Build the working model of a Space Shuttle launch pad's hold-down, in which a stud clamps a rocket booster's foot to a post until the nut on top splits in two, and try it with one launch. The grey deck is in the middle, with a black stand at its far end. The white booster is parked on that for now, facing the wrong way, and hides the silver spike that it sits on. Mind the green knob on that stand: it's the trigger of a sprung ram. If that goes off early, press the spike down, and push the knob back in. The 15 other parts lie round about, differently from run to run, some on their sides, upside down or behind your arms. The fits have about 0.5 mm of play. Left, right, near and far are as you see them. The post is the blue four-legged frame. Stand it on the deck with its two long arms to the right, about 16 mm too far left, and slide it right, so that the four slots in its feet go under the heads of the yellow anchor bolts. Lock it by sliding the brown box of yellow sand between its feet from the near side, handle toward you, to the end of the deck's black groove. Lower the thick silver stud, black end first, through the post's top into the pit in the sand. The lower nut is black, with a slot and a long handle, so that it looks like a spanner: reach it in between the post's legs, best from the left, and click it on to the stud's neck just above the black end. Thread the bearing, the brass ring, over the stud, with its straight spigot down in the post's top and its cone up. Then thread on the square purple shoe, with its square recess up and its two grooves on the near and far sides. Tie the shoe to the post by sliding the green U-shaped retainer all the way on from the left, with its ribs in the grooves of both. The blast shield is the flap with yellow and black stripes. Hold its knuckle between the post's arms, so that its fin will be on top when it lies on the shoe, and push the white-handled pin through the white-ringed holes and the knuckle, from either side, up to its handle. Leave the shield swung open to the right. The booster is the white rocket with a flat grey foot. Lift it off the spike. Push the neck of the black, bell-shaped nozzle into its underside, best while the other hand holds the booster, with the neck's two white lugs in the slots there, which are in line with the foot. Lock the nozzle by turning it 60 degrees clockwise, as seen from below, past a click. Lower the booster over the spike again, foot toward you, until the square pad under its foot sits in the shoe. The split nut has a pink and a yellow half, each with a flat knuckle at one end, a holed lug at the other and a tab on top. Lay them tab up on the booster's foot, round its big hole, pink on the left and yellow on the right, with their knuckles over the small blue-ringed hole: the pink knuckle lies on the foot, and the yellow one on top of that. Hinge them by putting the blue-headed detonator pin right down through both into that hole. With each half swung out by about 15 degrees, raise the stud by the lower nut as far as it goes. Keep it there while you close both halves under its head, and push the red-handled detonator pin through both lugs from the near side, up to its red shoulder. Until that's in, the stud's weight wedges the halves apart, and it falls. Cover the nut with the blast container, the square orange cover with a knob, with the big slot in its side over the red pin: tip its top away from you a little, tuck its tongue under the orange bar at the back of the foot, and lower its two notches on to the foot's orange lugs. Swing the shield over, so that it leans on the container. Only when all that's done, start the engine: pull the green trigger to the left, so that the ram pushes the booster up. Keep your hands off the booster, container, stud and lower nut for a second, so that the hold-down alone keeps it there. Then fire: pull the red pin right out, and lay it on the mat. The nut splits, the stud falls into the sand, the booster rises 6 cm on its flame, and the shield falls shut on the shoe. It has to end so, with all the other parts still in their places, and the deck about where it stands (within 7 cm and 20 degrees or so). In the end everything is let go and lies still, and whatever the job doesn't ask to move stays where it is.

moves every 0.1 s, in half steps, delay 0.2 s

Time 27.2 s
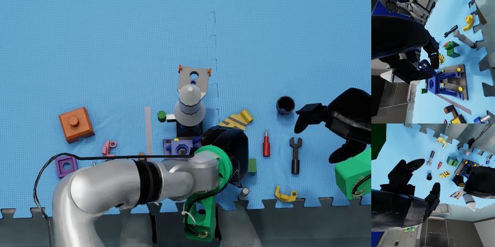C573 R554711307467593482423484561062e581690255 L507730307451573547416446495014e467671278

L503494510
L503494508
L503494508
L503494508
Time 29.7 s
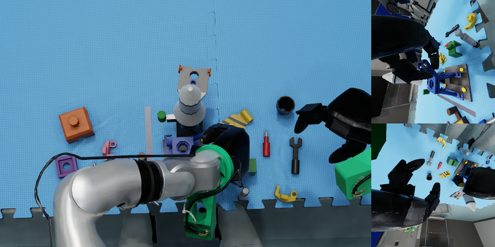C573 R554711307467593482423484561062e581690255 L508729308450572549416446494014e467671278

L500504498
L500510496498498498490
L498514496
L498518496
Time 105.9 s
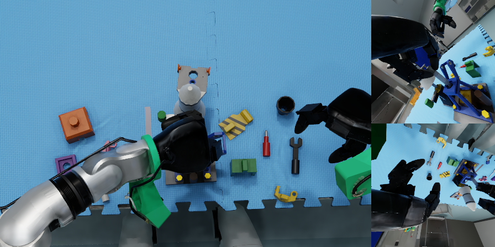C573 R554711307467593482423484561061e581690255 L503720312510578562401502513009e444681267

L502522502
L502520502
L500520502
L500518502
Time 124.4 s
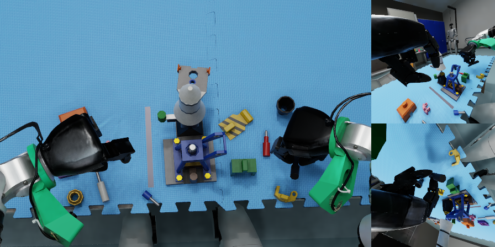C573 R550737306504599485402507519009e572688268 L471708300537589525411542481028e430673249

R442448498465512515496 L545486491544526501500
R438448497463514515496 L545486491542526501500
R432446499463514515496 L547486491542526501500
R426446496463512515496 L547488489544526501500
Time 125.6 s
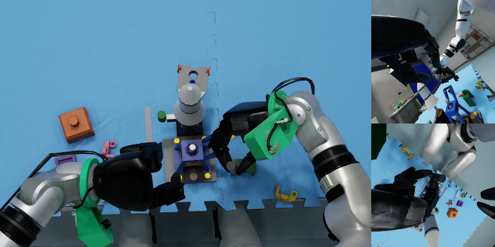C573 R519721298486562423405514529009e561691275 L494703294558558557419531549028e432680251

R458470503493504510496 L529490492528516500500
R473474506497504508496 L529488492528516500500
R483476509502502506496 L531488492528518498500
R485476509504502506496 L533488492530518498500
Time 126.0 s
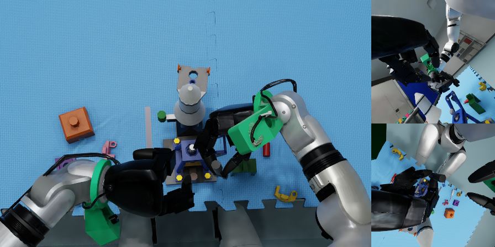C573 R514719297483555418406516530009e559691275 L498701293563549560424522561028e433682252

R487478509505500508496 L526494498522512500500
R487478509505500508496 L522498502514508499500
R487478509505500508496 L520502503508506499500
R487478509504502506496 L518502505508506501500
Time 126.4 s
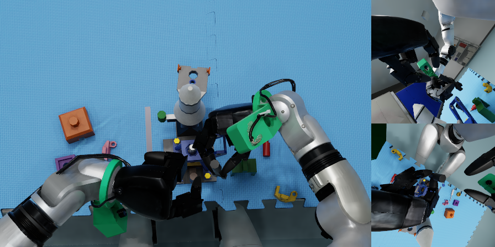C573 R513719297483555418406516530009e559691276 L503700293568541561429514569028e434683254

R487478509503502508496 L518502505508506501500
R487478507503502508496 L516502505506504500500
R487476507503502508496 L512502501
R487476509503502508496 L508498499
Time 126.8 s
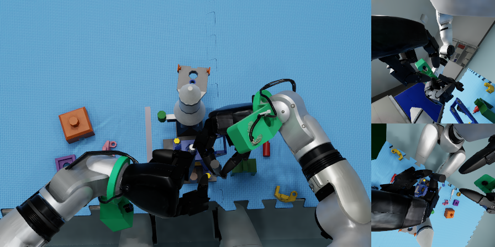C573 R513719297483555418406516530009e559691276 L505701294569540561431512571028e436684257

R487478509504502506496 L506496498
R487480509504502506496 L506496498
R487480509504502506496 L506496498
R489478509506500506496 L504496498
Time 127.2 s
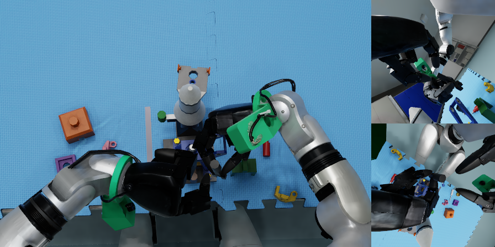C573 R513719297483555418406516530009e559691276 L506701294569540561430512571028e437685257

R489480509506500506496 L504496498
R487480509506502506496 L506496498
R487478509506502506496 L506496496
R487478509505502508496 L506496496
R489480509504502506496 L506496496
R489480509504502506496 L504496496
R489480509504502506496 L504496496
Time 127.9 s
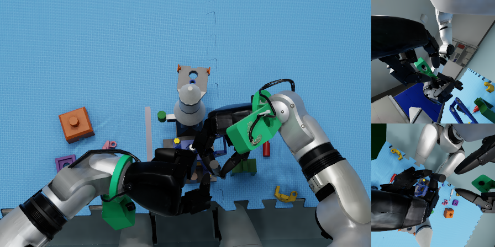C573 R513719297483555418406516530009e559691276 L506701294569540561430512571028e437685257

R489480509504502506496 L506496496
R489480509504502506496 L506496496
R489480509506502506496 L516506501502498496500
R489480509505500508496 L524514504500494494500
R487480509506500506496 L522512504500494496500
R489480509504502506496 L518510505500494498500
R489478509504502506496 L518510503500496496500
R489478509504502506496 L520510501498496496500
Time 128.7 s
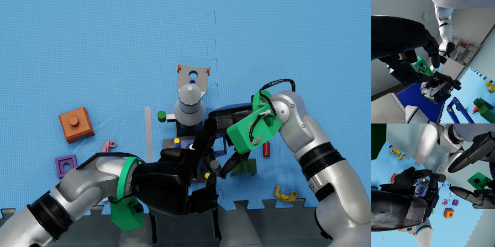C573 R513719297483555418406516530009e559691276 L509704295567539563428514568028e438688258

R489478509506502506496 L518510503500496496500
R487478509506502506496 L514506501
R487478509505502508496 L512504503
R489480509503502508496 L514502505
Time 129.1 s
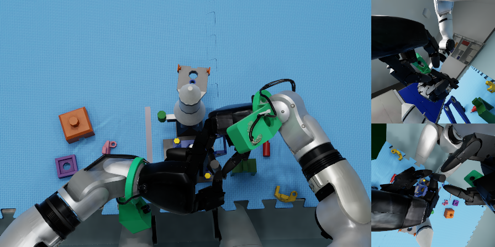C573 R513719297483555418406516530009e559691276 L511706296566540564426517565028e440690259

R489480509504502506496 L516502505
R489480509504502506496 L512498503
R487480509506502506496 L508496499
R487480509505500508496 L506494496
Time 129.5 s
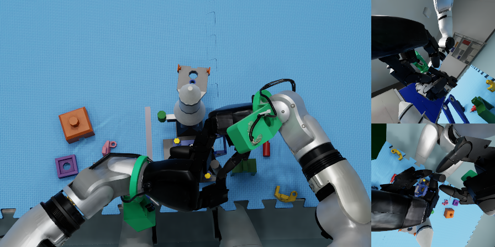C573 R513719297483555418406516530009e559691276 L512707297565540564426517565028e441691259

R487480509505500508496 L508494497
R489480509504502506496 L508494497
R489478509504502506496 L506494496
R489478509504502506496 L506492496
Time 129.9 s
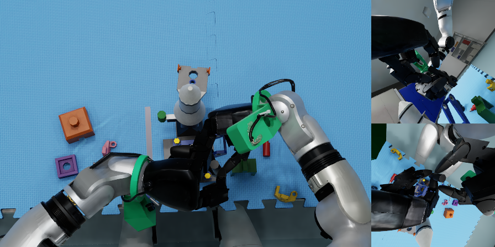C573 R513719297483555418406516530009e558691276 L512707298565540564426517565028e441691260

R489478509506502506496 L506492496
R489478509506502506496 L506492496
R487478509506502506496 L506492496
R487480509506502506496 L506492496
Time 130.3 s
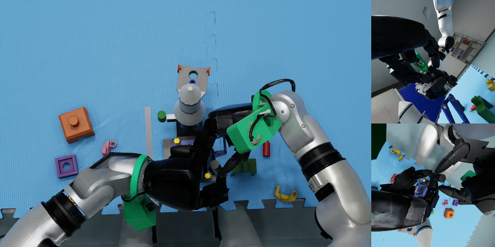C573 R513719297483555418406516530009e559691276 L512707298565540564426517565028e441691260

R489480509504502506496 L506492496
R489480509504502506496 L506494496
R489480509504502506496 L504496498
R489480509505502508496 L502496498
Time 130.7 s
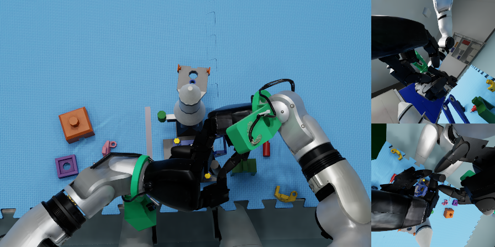C573 R513719296483555418406516530009e559691276 L513707297566539564426517565028e441691260

R489480509506502506496 L502498498
R489480509506502506496
R489480509504502506496
R489480509504502506496
R489480509504502506496
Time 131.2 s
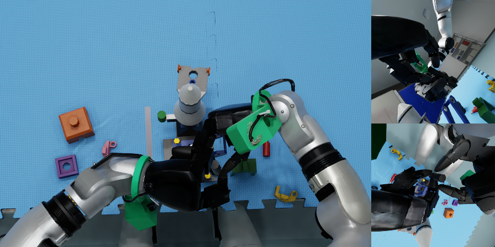C573 R513718296483555418406516530009e559691276 L513707297566539564426516566028e441691260

R489480509506502506496
R489480509506502506496
R489480509505502508496 L502498500500498500500
R489480509504502506496 L500498500500496498500
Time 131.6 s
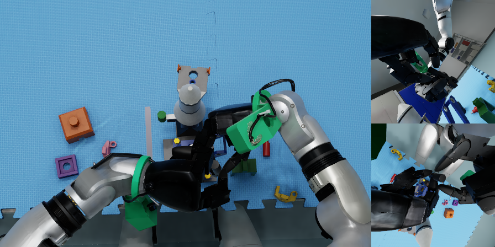C573 R513718296483555418406516530009e559691276 L513707297566539564426516566028e441691260

R489480509504502506496
R489480511504502506496
R489480509504502506496
R489480509505502508496
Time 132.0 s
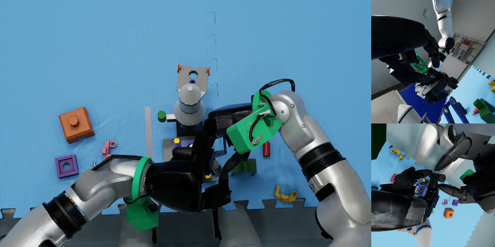C573 R513719296483555418406516530009e559691276 L513706297566538565426517565028e441691259

R489478509505502508496
R489480509505502508496
R489480509506502506496
R489480509506502506496
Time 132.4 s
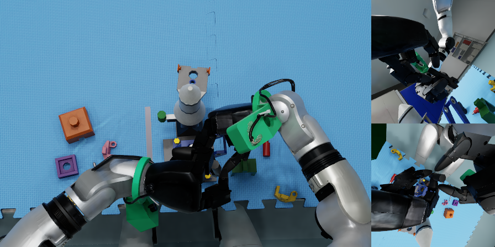C573 R513719297483555418406516530009e559691276 L513706297565538566426517565028e441691259

R489480509504502506496
R489480509504502506496
R489482509504502506496
R489480509504502506496
R489480509504502506496
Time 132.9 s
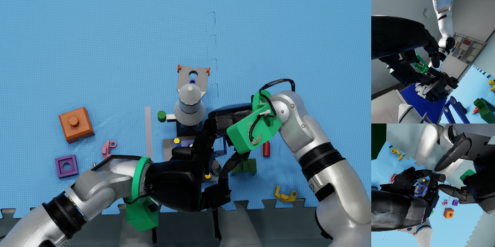C573 R513719296483555418406516530009e559691276 L513706297565538566426517565028e441691259

R489480509506502506496
R489480509506502506496 L500500500500500500470
R489480509506502506496 L500500500500500500470
R489480511504502506496 L500500500500500500481
R489480509504502506496 L500500500500500500490
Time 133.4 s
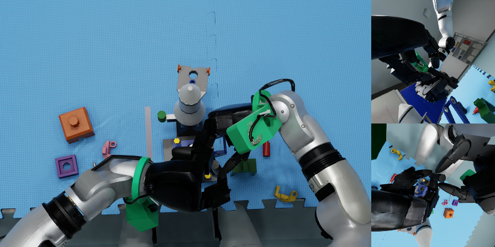C573 R513718296483555418406516530009e559691276 L513706297565538566426517565018e441691259

R491482509504502506496 L500500498498500502490
R491482507504502506496 L500502498498500502490
R491484507504502506496
R491484507504502506496
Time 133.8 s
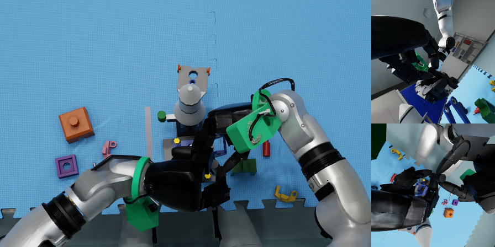C573 R513718297483555418406516530009e558691276 L513706297565538566425517564015e441691259

R491484507504502506496
R491484507504502506496
R491484507504502506496
R491484507504502506496
R491484507504502506496
R491486507504502506496
R492486505504500506496
R492488505 L500504498
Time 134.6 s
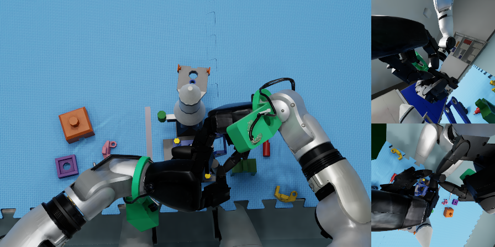C573 R513718297482555418406515531009e559691276 L513706298565538566425517564015e441691259

R492490505 L500504498
R494490506 L500504498
R494490504 L500504498
R494488504 L500504498
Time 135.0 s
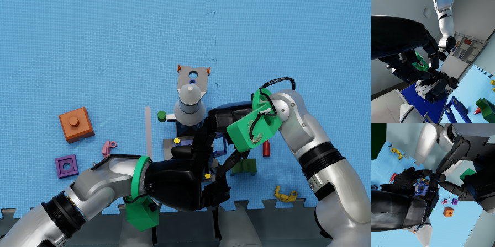C573 R513718297482555418406515531009e558691276 L513706298565537566425517564015e441691259

R494490504 L500502498
R494490504 L500502498
R494490504 L500504498
R494490504 L502502498
R494490504
R494490504502500504522 L500504498
R494490504502500504522
R494490504502500504517
R498498500502498498510 L502492504
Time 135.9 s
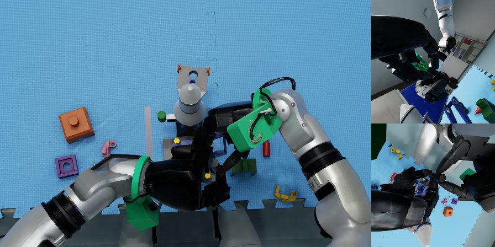C573 R512717297481555419406513531011e558691276 L513706297565539565425517564015e441691259

R498500498500498498508 L502490506504498496490
R498500498500500498507 L502492506
R500502500500500498506 L502490504
R500504498500500498505 L500492504
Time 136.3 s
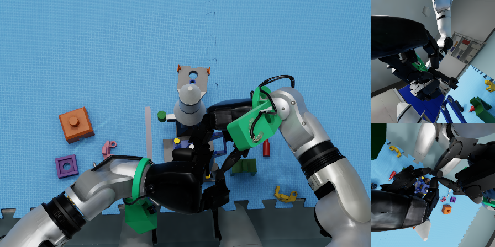C573 R511716298480556419406512531018e558691276 L513707296565541564425517565015e441691259

R502504498498500498505 L500492504
R502504498500500498505 L500492506
R504504498498500498505 L500492506
R502504498498498498505 L500492506
R502504498498498498505 L500492506
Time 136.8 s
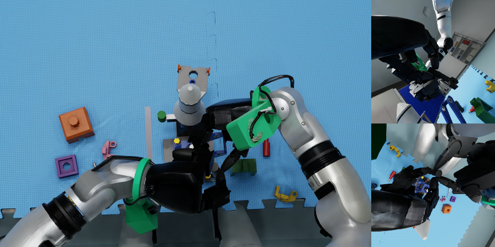C573 R511715298480556420406511532018e558691276 L513707296565540564426517565015e441691259

R504504498498500498505 L500492506
R502504498500500498505 L500492506
R502502498500500498505 L500494504
R502504500500500498505 L500496502
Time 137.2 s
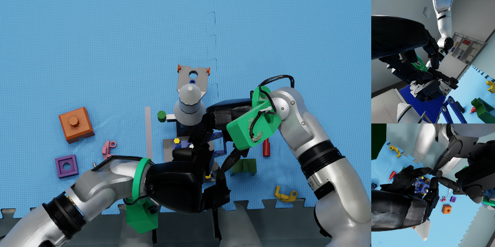C573 R511716298480556419406512531019e558691276 L513707297565539565425517564015e441691259

R502504498498500498505
R502506498498500498505
R502504498498498498505
R502504498498498498505
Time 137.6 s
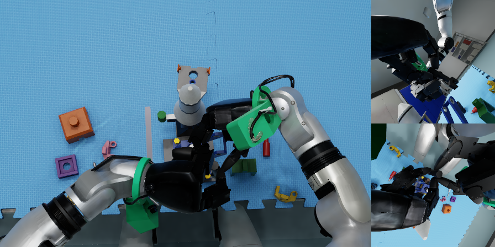C573 R511715298480556420406512532019e558691276 L513707297565539565425517564015e441691259

R502504498500500498505
R502504498500500498505
R503492512500500500505
R508484527498500498505
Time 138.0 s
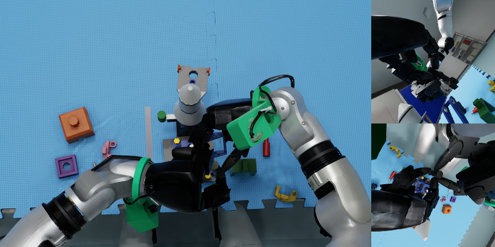C573 R511716298480556420406512531019e558690276 L513706297565539565425517564015e441691259

R511474539500500500505
R513474539498502500505
R512488525
R507498509
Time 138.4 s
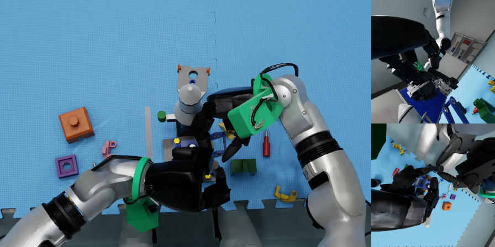C573 R512712303480557420406511531019e554687279 L513706297565539565425517564015e441691259

R508504501
R502502498
hold
hold
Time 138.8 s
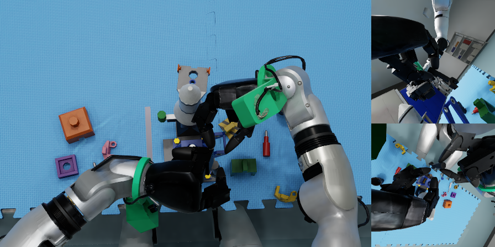C573 R513710305479556420406511532019e551685280 L513706297565538565425517564015e441691259

hold
hold
hold
hold
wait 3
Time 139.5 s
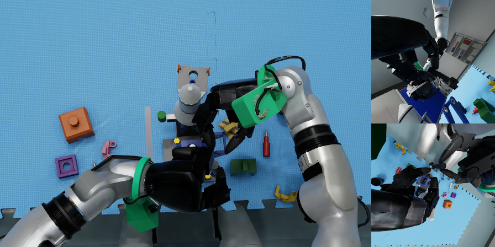C573 R513711305479556419406512532019e552685280 L513706297565538565425517564015e441691259

hold
R528500502514506499500 L474512502488492493490
R556500504528514498500 L450522504479482486490
R570502501536516497500 L439526507469476480490
R566500499538514497500 L445524510470474476490
R566498501540516499500 L451524510470474476490
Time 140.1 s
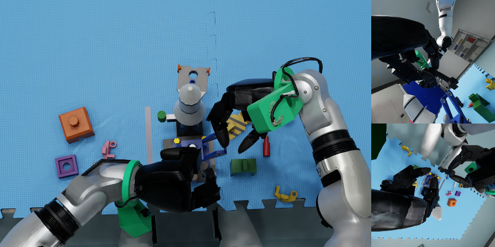C573 R520711306476563426408510539019e560686277 L507709297562541567422524558015e439692256

R570498503542516499500 L453524509470474478490
R572498505542518499500 L455524509470474478490
R576496508544518499500 L457526509470474478490
R576496508544518499500 L459528509468474478490
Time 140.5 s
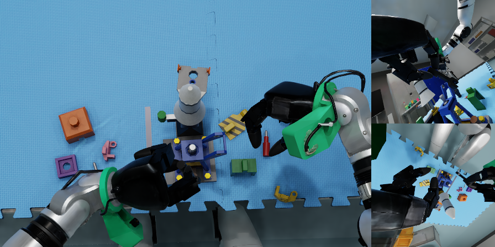C573 R534712306471579445413503550019e574685268 L498714299557546568419543539015e436694250

R579496510544520499500 L459528509468474478490
R572494509540518499500 L461530509468472478490
R568496507536516499500 L463532507468472478490
R544494507524510498500 L465530507468474478490
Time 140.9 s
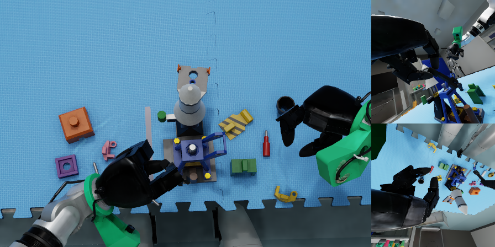C573 R547712306467589469419491559019e581684260 L491719301552551568420558517015e436696246

R524496506512506499500 L467530508468474478490
R512496505506504498500 L469532506468474478490
R512498503 L472534504466474477490
R510498501 L474534504466474477490
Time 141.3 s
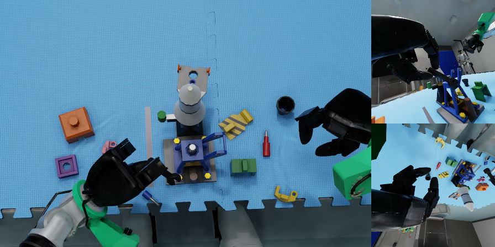C573 R553712307467592482422484560019e584682256 L485724303547557567427568493015e436698243

R510500501 L476534504466474477490
R510500501 L478534504466474477490
R512502501 L478534504468474478490
R512502501 L480534502468474478490
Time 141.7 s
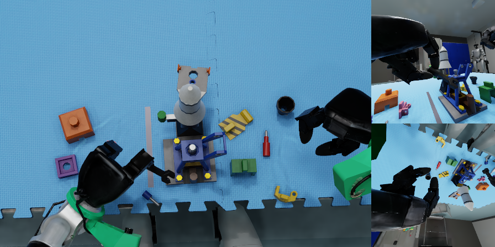C573 R553711307467593482422483560019e584682255 L480729305544564563439573469015e437700241

R512500501 L482534503468474478490
R510500501 L484534505466474477490
R510502501 L484534505468474478490
R510500501 L486536503468474478490
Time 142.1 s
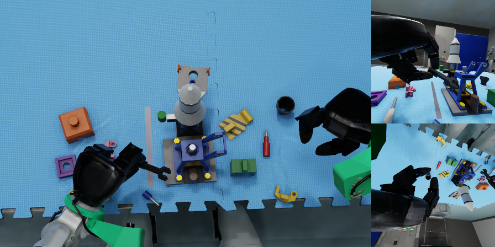C573 R553711307467593483422483560019e584682255 L476735306543569558455572447015e438702239

R512500501 L486536503467474480490
R512502501 L492536503465474479490
R512502501 L494536504465474479490
R512502501 L498536502468474478490
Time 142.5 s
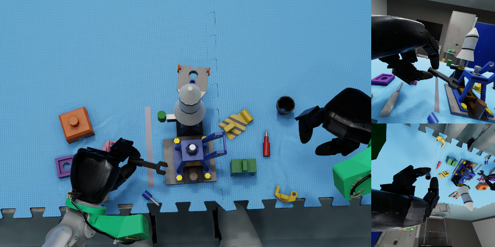C573 R553711307467593483422483560019e584682255 L474740307543574552474565429015e441705238

R512500501 L500534502468476478490
R512502501 L506536502467476480490
R508500501 L508534501469478482490e526522496
R508500501 L508526499477484486490e523518494
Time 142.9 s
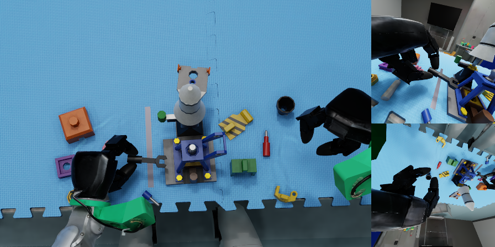C573 R553711307467593483422483560019e584682255 L473745309545577545494553415015e443708238

R506500500 L510516497486490493490
R506500500 L514510497492496495490
R506500500 L524510496494498496490
R506500500 L524508496494500496490
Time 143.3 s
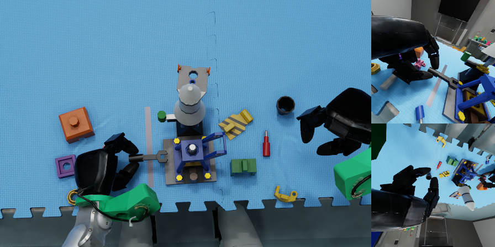C573 R553711307467593483422483560019e584682255 L474749310546579540507542410015e447710238

R506500500 L526506496494500496490
R506500500 L523506494
L519506493
L515504493
